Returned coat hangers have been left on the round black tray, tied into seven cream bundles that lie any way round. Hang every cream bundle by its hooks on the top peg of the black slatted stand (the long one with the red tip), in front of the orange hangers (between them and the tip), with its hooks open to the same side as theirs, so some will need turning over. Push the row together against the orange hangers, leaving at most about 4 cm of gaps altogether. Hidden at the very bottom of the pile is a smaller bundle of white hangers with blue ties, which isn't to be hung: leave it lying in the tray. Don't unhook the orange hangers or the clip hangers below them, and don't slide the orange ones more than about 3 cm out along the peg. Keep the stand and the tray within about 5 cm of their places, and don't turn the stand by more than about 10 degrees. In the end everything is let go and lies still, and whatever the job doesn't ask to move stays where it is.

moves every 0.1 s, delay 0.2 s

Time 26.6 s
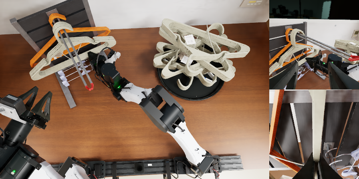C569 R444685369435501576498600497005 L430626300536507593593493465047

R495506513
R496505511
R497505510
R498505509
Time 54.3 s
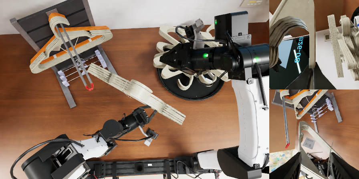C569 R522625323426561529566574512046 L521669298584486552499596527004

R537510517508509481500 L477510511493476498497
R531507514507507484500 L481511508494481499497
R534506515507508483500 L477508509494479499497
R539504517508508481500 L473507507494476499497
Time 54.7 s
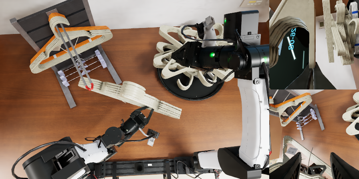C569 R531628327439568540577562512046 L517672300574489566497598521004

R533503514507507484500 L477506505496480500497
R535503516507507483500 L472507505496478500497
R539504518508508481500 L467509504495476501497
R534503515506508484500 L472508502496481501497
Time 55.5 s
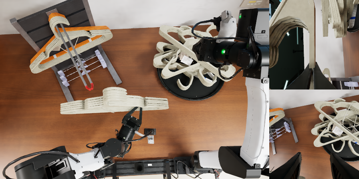C569 R551629337470575559594532506046 L504673300542492590495599511004

R534508513502508484500 L468513498494480501497
R533507511502508485500 L470512496494481501497
R530507509501507486500 L473510499495482500497
R527508507500506488500 L478510501496484500497
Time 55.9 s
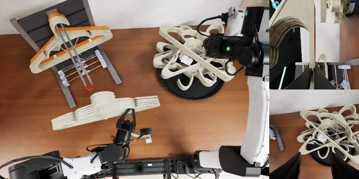C569 R561629342486574566598518501046 L496673299525495597496600506004

R523506506500505489500 L483510502496486501497
R519506505500505491500 L487509502496488502497
R514507503499504494500 L493507501497492502497
R510507501498503496500 L498502504499494500497
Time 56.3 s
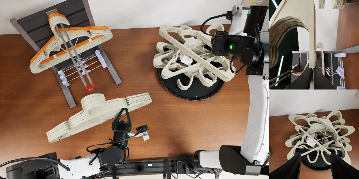C569 R567629344497572569600507497046 L489675299511499599498600502004

R507505500498502497500 L501500507499496500497
R506505500498502498500 L504500509499496501497
R505505500 L505500511499496501497
R505505500 L504501511499496501497
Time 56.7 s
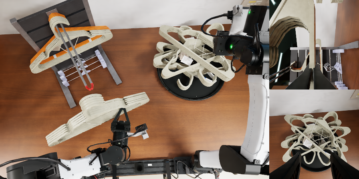C569 R569629345500572569600504496046 L488676300507500600498600500004

R504505500 L503501509499497502497
R503505500 L504501506499498502497
R502505501 L504501505499498503497
R501504501 L504501505499498502497
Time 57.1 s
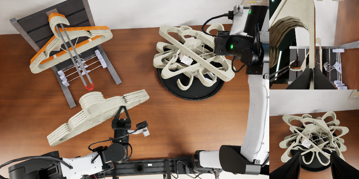C569 R570629345502573569600503495046 L488675302504500600500600500004

R500503501 L504501504499498502497
R499502500 L503501504499498502497
L502501503
L500501502
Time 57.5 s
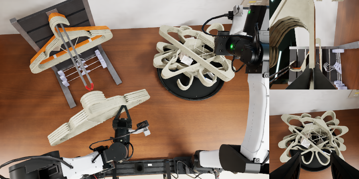C569 R570630345502573568600502494046 L489675302504501600499600499004

hold
hold
hold
hold
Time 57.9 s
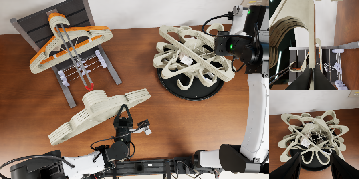C569 R570631345502573568600502494046 L489676303503501600498600499004

L498500503
L497500505500499501497
L496500506500498500497
L497499507
L497500507
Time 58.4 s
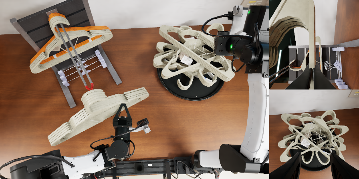C569 R570631345502573568600502494046 L488676304500501600498600499004

L498499507499501500497
L501499507
L501496506501503498497
L501493506502503496497
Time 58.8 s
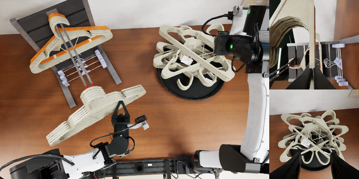C569 R570631345502573568600502494046 L486677306496503600495600497004

L501494506502503497497
L501496507501504498497
L502496507501504498497
L502496507501504498497
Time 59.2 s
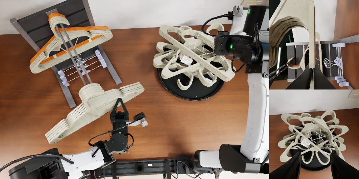C569 R570631345502573568600502494046 L484677309495503600496600497004

L502496507501504498497
L502496507501504498497
L503496507501505499497
L503496507501505499497
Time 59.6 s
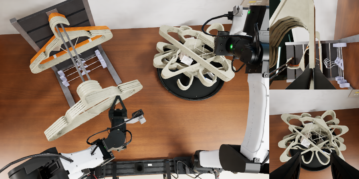C569 R570631345502573568600502494046 L482677312495503600496600497004

L503496507501505499497
L503496506501504499497
L503496507501504499497
L503496507501504499497
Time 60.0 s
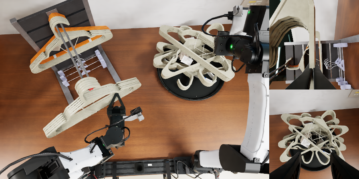C569 R570631345502573568600502494046 L481677314495503600496600497004

L503497507501504499497
L503498507500505499497
L503498507500505499497
L504497505501504499497
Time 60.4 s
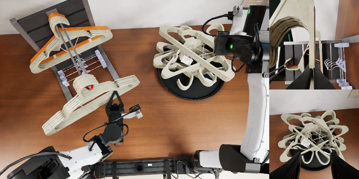C569 R570631345502573568600502494046 L480676317495503600497600497004

L506495502502504498497
L507495500502504498497
L506496500501504499497
L505496500501503499497
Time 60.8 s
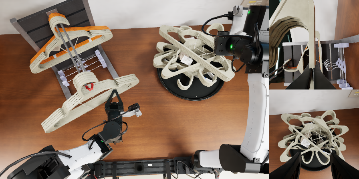C569 R570631345502573568600502494046 L479677318496504600496600496004

L505496500501503499497
L504496500501503499497
L503496500
L501496500
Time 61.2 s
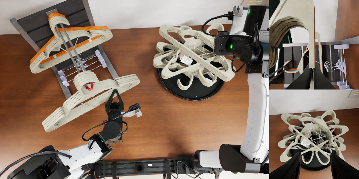C569 R570631345502573568600502494046 L480677318497504600496600496004

L500497500
L499497500
hold
hold
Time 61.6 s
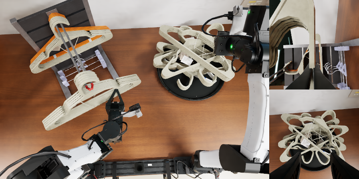C569 R570631345502573568600502494046 L481676318500503600497600497004

hold
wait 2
R501504500500497498500 L494501511
R502508499499493496500 L487502523
R502509499499489494500 L484505533
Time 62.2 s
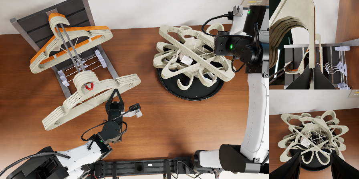C569 R570631345502574567600502494046 L480676319499503600498600497004

R503505499500486492500 L488509536
R500502499501486493500 L494510532499505501497
R499503499501485492500 L495510533499506500497
R499505499501484492500 L494510535500505500497
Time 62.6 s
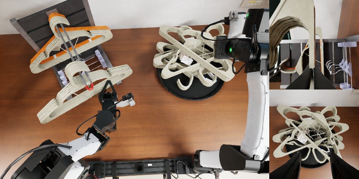C569 R572636345502577564600497500046 L473676328494502600498600497004

R500506498500483492500 L492511536500505500497
R501507499500482492500 L491512536499505501497
R500507499501482492500 L490512536499505501497
R499508499501482492500 L491511536499505500497
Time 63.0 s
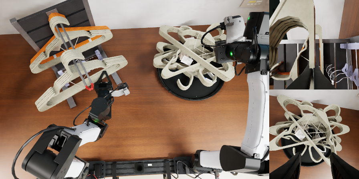C569 R574641344499579561598490515046 L467678342495502600499600497004

R499508498501481491500 L491511536499505500497
R500507499501481491500 L490512536500505500497
R500506499501482492500 L492512532499504500497
R500508499501481491500 L494515527499504500497
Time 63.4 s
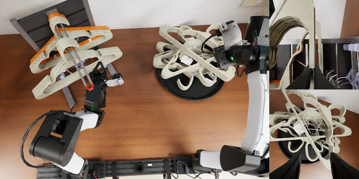C569 R575646344496581558594484528046 L461680353495503600499600497004

R500509500501481491500 L496514523499504500497
R500508500501483492500 L497515519499503501497
R500507500501483493500 L498515515
R500507500501484494500 L499513513
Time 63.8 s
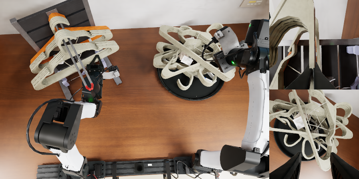C569 R576651342494584555586476545046 L457683364497503600499600497004

R500507501501485494500 L498513510
R499505502501487495500 L498511508
R499505502502489496500 L498509508
R499505503501490497500 L499508508
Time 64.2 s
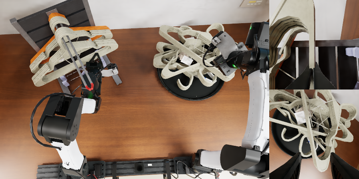C569 R577654341493585552577472557046 L455686368498504600499600496004

R499506502501491498500 L498507508
R499505502501491498500 L498508508
R499504502501493499500 L499508505
R498501503501495499500 L500509503
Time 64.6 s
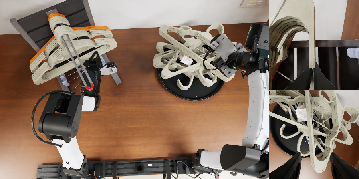C569 R578656341492586551571469563046 L454686371498503600499600497004

R498500504502496500500 L501510501
R498500504502497501500 L501510501
R498500504501497501500 L501510501
R498499503 L501510501
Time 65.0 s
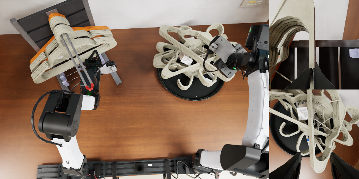C569 R578657341492586551569468565046 L454686372499502600499600498004

R498499503 L501508500
R499499503 L501506499
R500499503 L501506499
R500499502 L501506499
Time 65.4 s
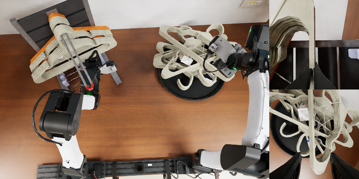C569 R577657341491586551568468566046 L454687372498502600499600498004

R501498502 L501506499
R500497501 L501506499
R500497501 L501505499
R501497501 L502505499
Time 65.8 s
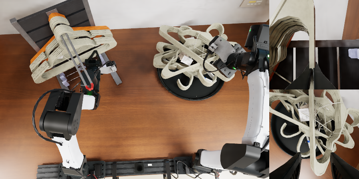C569 R577658341490586551567469567046 L454687372498502600499600498004

R500497501 L502505499
R500498501 L502505499
L502505499
L502504499
L501504499
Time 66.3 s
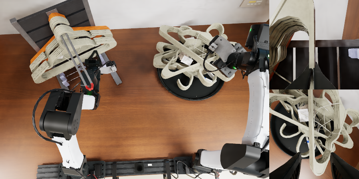C569 R577657342490585551567468567046 L454687372498502600499600498004

L500504499
L500504499
L501504499
L501504499
L500504499
R500507504496501500500 L500501499499500500540
R500514509492501501500 L500499500499500500540
R500526513486501501500 L500493500501500499526
R498533514482501502500 L498484500504499499500
R496535516481501501500 L498483500504499498500
R496534516482501501500 L498483500504498498500
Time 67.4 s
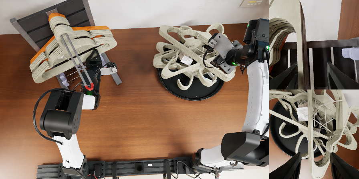C569 R578660345489588546568473568046 L454690372499506600497600494044

R497523509488501500500 L498483500504498498500
R497521506491501500500 L497482500504498498500
R496518503492501500500 L497482500505498498500
R495515502493501500500 L497481500505498498500
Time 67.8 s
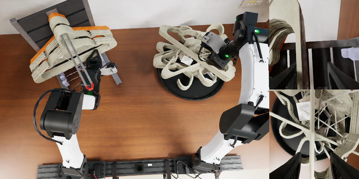C569 R578672351487595528568488573046 L454691372500506600496600494046

R495518500494501500500 L497481500505498498500
R495516499496501499500 L497482500505498498500
R495517498496501499500 L497484500504498498500
R495517496495501500500 L498489500503499498500
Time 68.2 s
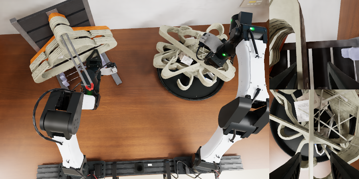C569 R577677353487596523568492573046 L454690372500506600496600494046

R496518495494501500500 L498495501
R496519496495501500500 L499498501
R495521496495501500500
R494522495495501500500
